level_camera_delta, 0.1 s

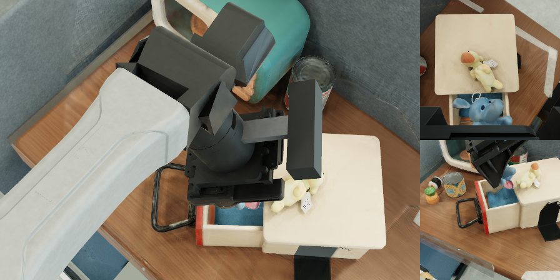R 17 626 229, 42 91 -7, -10 -3 -99, 42. Camera 770, 0 91 42, 100 0 0

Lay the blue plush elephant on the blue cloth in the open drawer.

R500503507502499501494
